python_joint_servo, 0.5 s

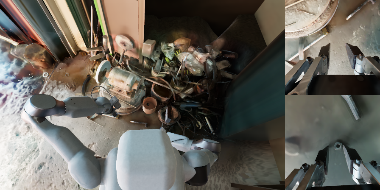R joints -45 56 -48 92 127 23 61, 211 -111 12, 1 0 -100, -74 -67 0, 29. L joints -47 -47 119 -111 -102 33 -10, 389 190 269, 11 -13 -99, -76 -65 0, 29. Camera 10 18 1503, 39 -3 -92, -3 -100 2
right.servo_j([-0.793, 0.976, -0.830, 1.611, 2.216, 0.394, 1.061])
right.gripper.move(0.029)
left.servo_j([-0.823, -0.820, 2.070, -1.939, -1.775, 0.570, -0.170])
left.gripper.move(0.029)

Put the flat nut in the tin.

right.servo_j([-0.792, 0.981, -0.829, 1.598, 2.220, 0.386, 1.062])
right.gripper.move(0.000)
left.gripper.move(0.030)
